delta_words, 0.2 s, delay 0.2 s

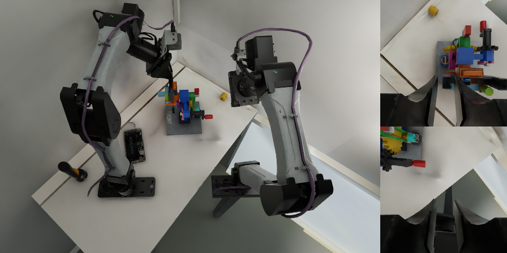R 153 595 402, -15 86 50, 98 6 19, 25. L -61 593 518, 77 63 6, 7 1 -100, 23. Camera 837, 1 88 47, 100 -1 0

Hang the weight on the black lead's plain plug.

R right 1 down 15 away 30 tipaway 7 cw 13 tipleft 3 open 15 L left 7 up 29 near 6 tipaway 1 ccw 3 tipleft 1 open 1
